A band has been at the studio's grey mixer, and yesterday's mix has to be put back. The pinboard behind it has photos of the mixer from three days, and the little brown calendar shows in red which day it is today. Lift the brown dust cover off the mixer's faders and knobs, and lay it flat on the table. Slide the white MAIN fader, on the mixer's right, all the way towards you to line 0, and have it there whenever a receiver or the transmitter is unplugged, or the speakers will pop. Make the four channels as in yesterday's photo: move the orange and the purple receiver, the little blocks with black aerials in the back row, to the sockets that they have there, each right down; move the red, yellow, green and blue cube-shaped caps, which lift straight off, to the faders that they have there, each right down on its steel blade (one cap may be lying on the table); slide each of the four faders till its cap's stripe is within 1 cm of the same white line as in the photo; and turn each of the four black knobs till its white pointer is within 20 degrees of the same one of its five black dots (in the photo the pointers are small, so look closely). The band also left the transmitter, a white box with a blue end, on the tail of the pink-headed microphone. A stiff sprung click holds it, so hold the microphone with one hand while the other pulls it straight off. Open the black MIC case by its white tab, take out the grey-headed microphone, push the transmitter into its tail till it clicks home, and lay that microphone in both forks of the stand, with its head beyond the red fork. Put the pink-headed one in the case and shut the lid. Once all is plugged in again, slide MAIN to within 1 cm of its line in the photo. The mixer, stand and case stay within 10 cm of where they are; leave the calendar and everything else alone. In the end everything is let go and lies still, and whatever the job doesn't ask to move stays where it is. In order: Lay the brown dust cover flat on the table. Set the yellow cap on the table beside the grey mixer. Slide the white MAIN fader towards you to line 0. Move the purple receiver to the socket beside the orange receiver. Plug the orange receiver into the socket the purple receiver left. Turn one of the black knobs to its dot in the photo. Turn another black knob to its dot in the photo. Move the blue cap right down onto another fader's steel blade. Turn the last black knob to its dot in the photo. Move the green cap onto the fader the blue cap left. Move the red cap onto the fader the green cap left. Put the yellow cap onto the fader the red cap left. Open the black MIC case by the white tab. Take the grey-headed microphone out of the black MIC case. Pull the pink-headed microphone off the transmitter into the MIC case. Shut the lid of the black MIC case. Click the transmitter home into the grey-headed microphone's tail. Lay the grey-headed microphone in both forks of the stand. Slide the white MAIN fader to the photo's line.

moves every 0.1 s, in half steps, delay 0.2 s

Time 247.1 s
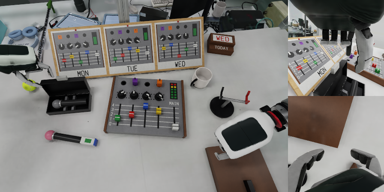C563 R575658270500600500407500463051 L388644341535592482573485567054

L502504497
L501502498
hold
L505502499498498499500
L522504501498494496500
L549506503495488493500
L573510505494482490500
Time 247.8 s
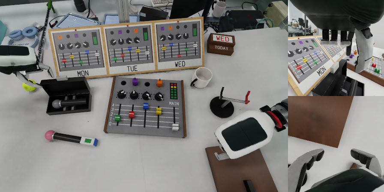C563 R575658270500600500407500463051 L389645341536592482572485567054

L589516506493476489500
L595524504493470489500
L595530500492464491500
L587538493490460494500
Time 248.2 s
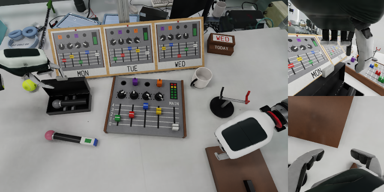C563 R575658270500600500407500463051 L402647341543589483563484576054

L575542486489458498500
L557548478491458504500
L540550468493460508500
L519548460495460513500
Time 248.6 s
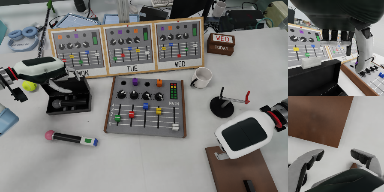C563 R575658270500600500407500463051 L417654340549586489542488590054

L502544453495464516500
L488536449498466520500
L476528449500472521500
L471518451500476521500
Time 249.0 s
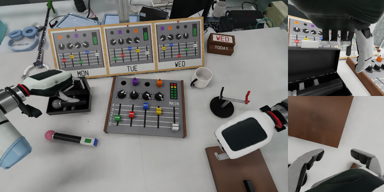C563 R575658270500600500407500463051 L420662332544590498519493598054

L470510460501482519500
L475506467501486514500
L483502481501492510500
L492500491
